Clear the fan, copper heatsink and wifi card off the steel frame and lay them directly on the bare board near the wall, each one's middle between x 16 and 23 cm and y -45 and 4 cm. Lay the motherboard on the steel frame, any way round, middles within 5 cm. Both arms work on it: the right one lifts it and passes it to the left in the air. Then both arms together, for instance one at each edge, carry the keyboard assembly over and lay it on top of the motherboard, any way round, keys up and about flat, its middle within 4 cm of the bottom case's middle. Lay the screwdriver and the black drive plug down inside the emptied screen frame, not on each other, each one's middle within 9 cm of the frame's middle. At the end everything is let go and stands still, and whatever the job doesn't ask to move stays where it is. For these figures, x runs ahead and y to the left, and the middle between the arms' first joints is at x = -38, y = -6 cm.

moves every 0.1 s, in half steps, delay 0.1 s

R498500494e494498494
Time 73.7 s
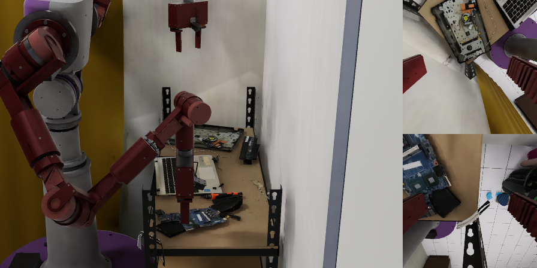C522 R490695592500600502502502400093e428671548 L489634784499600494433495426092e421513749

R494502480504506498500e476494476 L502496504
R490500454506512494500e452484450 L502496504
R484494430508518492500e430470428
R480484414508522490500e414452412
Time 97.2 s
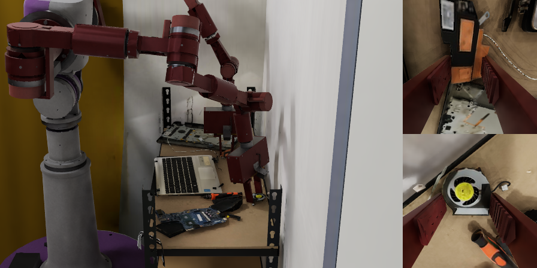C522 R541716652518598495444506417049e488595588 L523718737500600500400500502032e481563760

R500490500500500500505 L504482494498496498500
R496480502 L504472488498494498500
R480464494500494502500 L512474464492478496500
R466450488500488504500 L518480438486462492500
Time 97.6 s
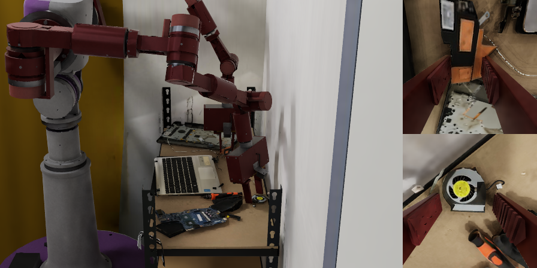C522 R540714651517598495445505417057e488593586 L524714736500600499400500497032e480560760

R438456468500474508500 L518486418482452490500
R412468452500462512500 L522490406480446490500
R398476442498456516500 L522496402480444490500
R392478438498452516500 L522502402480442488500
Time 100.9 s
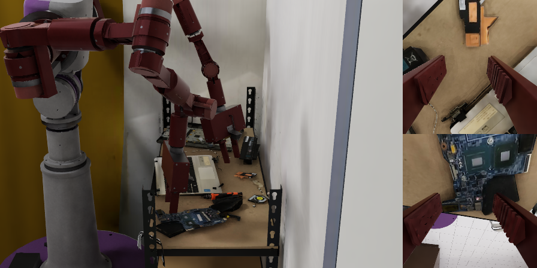C522 R479706620490600498522500402057e473578549 L525708707522596482432502427046e474555750

L449490628514526510500
L451496622512524510500
L450502618512524510500
L450506614512522510500
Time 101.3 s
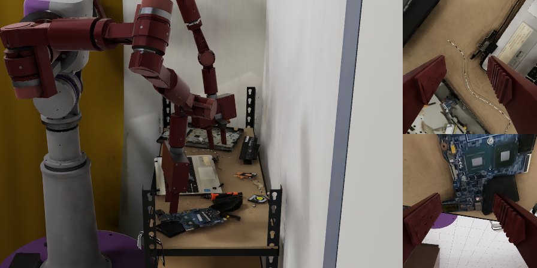C522 R479706620490600498522500402057e473578549 L514707733512599488418503442046e476548765

L452508610512522510500
L456508606512522510500
L456508604512520510500
L468506576508514506500
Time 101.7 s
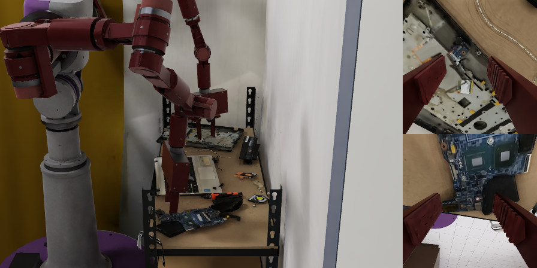C522 R479706620490600498522500402057e473578549 L504708756503600496410501457046e476546775

L478504548504510504500
L490502524
L498500506
hold
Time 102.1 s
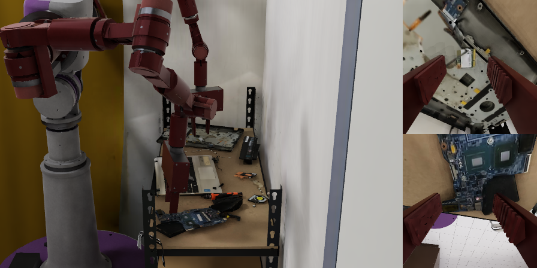C522 R479706620490600498522500402057e473578549 L500709765500600499407500463046e476546780

hold
L500510500500500500495
L500522500500500500495
L500532502
L500536502
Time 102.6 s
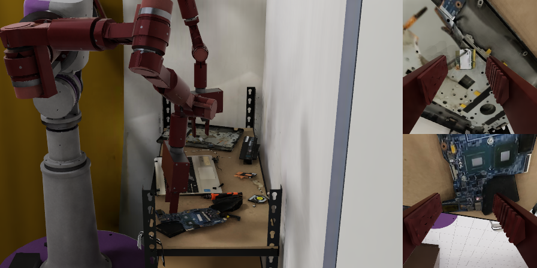C522 R479706620490600498522500402057e473578549 L500712765500600499407500463042e478547780

L498524500
L498512500
hold
L500500500
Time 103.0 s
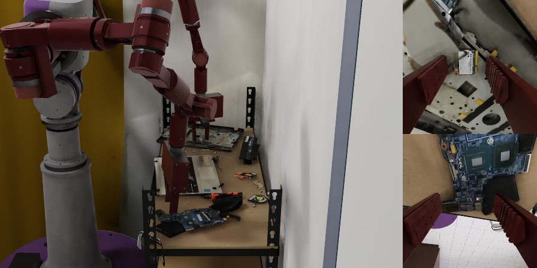C522 R479706620490600498522500402057e473578549 L500716766500600499407499463042e480551780

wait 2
L500498500502500500478
L500496500502500500478
L498498500500502500491
L500500500500500500495
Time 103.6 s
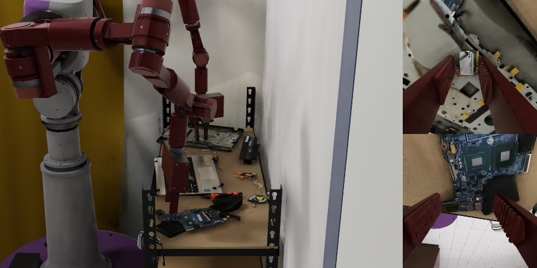C522 R479706620490600498522500402057e473578549 L501716766500600500407500463025e480551780

L500500500500500502495
L500500500500500502495
L500500500500500500505
hold
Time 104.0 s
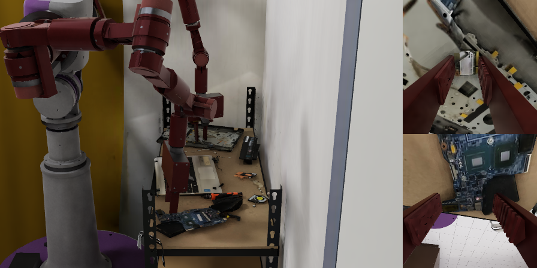C522 R479706620490600498522500402057e473578549 L501715766499600500407499463025e479550779

hold
R500510500 L500490500
R502520498500498500500 L500478500
R500536496 L510462486498500498500
R500546494500496500500 L518450470
R498534496 L538462438496502494500
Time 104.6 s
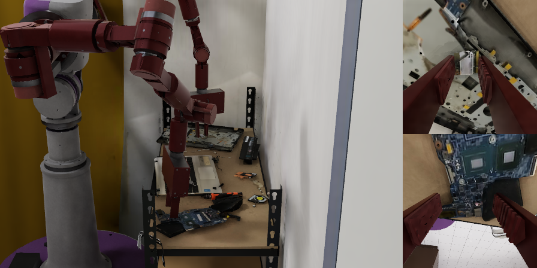C522 R480711619491600498523500403057e473580549 L502710765500600500407500463025e477547778

R500518500 L554478412494504490500
R500508500 L560486396494504490500
L562490390494504490500
L562498388494504490500
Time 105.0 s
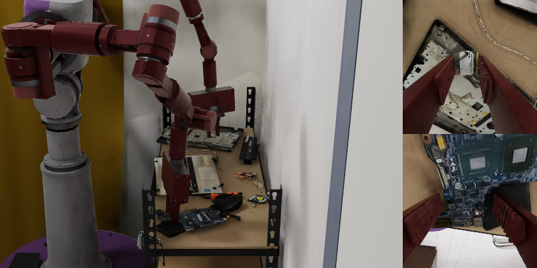C522 R479714619491600498524500403057e474582550 L515704743508600495406506465025e475547767

L562504388494504490500
L562510388494504492500
L562512388494504492500
L552522404494504494500
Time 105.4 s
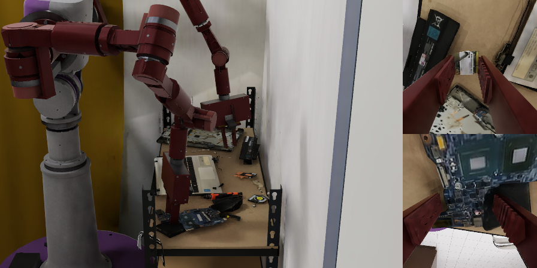C522 R479714619491600498524500403057e474582550 L528705723514599491406510467025e475553756

L542530420496504494500
L524540452
L508546476
L500534492
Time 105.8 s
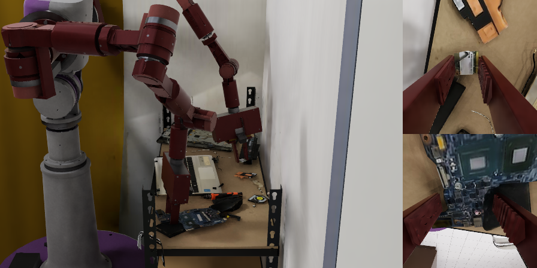C522 R479714619491600498524500403057e474582550 L535712707517598488406512469025e477563748

L498518500
L500508500
hold
hold
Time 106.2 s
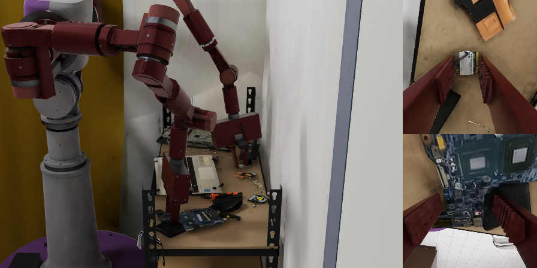C522 R479714619491600498524500403057e474582550 L535716707516598488406511468025e477567746

hold
hold
R500500500500502500460 L500500500500500500514
R500500500500500500460 L498500500500500500510
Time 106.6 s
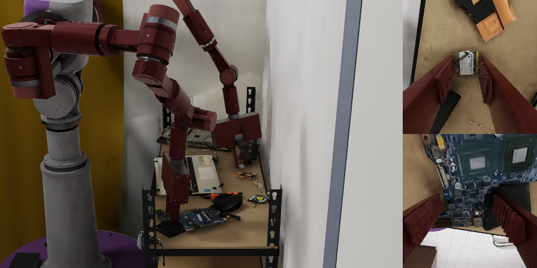C522 R479714619491600498524500403050e474582550 L535716707516598488406511468029e477567746

R500500500500500500460
R500500502500500500460
R500500500500500500460
hold
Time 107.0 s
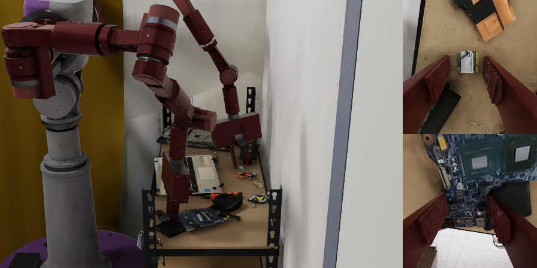C522 R479714619491600498524500403042e474582550 L535716707516598488406511468035e477566746

R500490500 L500492500
R500480500 L498484502
R500462502 L496464504
R500446502 L496446504
R502456500 L496438504
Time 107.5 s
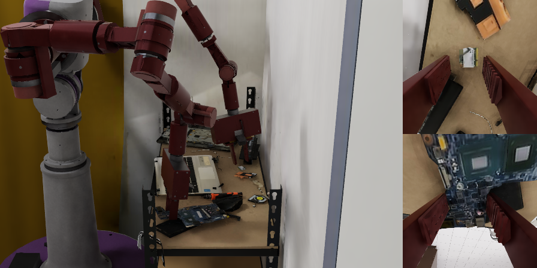C522 R479710619491600497524499403042e473580549 L534711708517598488406512468035e476562746

R504470500 L496436504e484448518
R502486500 L498452502e490462518
R500496500 L500468502
L500484502
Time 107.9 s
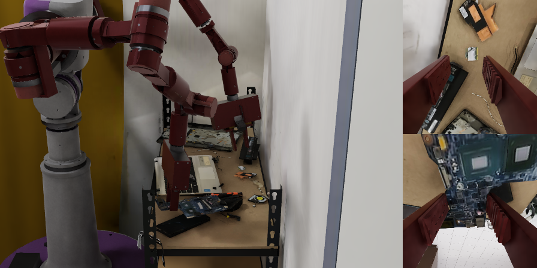C522 R480705619491600497524499403042e472576548 L534699708517598488406513469035e473553749

L500496500
hold
hold
L494498502502512498540
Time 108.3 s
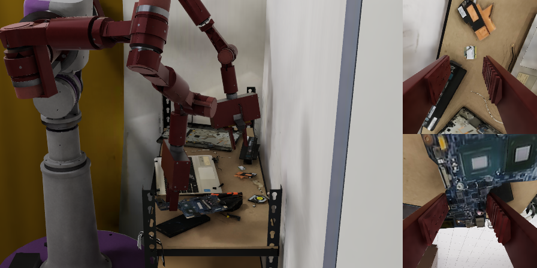C522 R479705619491600497524500403042e472576548 L533699709516598488406512469035e472552749

L488496502506522496540
L474490504512546494536
L464484506518566492517
R510498516500504500490 L458480504520574490505
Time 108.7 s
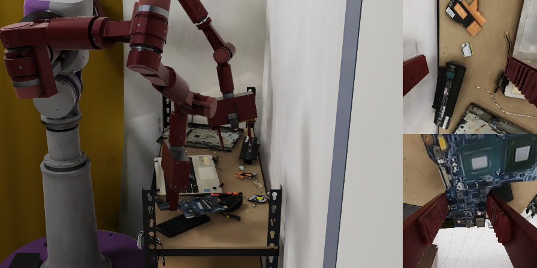C522 R479705619491600497524500403042e472576549 L529697710517598490402517495090e471549750

R518498530500506500490 L458480504520580488500
R538496566500514500490 L456482504522580488500
R556496594500522500490 L456482504522580488500
R564494614500522500490 L454484500522580490500e480472500
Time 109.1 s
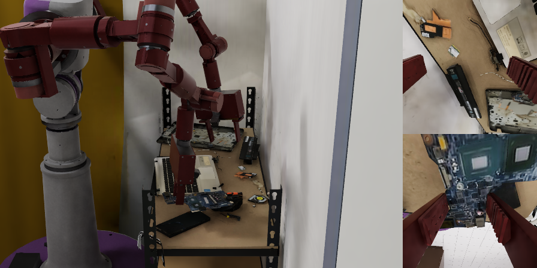C522 R488703631491600498513499401042e477578558 L518693711521598495423520561092e466542749

R568494618500524502490 L450488492522580490500
R568494622500526502490 L448494486522582488500
R566496620500526500490 L446498482520582488500
R562496620500524500490 L448500482520578490500
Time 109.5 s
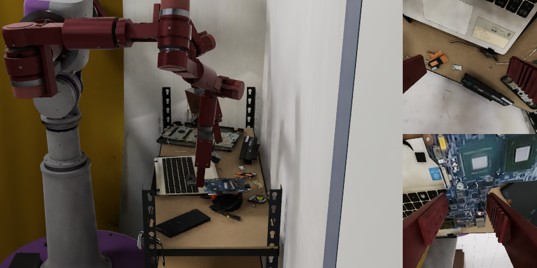C522 R501702653491600500496499400042e485583576 L509692709526597496467513594092e461538747

R556496620500522500490 L450500482520572490500
R536498622500518500490e510520614 L464498486514552492500
R520498622500514500490 L478498492508532496500
R510500618500512500490 L490500498504514498500
